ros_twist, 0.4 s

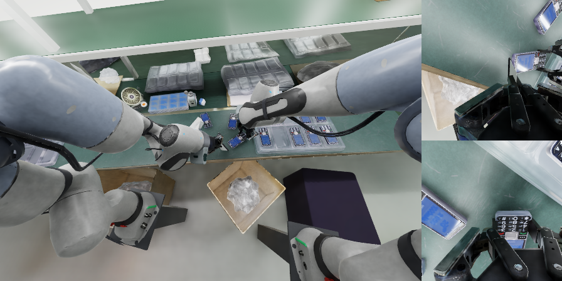R 470 -64 18, -15 14 -98, -69 -72 0, 50. L 348 56 94, 37 -36 -86, 62 -59 52, 3. Camera 57 -7 714, 45 16 -88, 19 -98 -8

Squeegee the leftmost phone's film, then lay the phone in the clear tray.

right_twist: {linear: {x: 0.000, y: 0.000, z: 0.000}, angular: {x: 0.00, y: 0.00, z: 0.00}}
right_gripper: {position: 0.009}
left_twist: {linear: {x: 0.000, y: 0.000, z: 0.000}, angular: {x: 0.00, y: 0.00, z: 0.00}}
left_gripper: {position: 0.000}
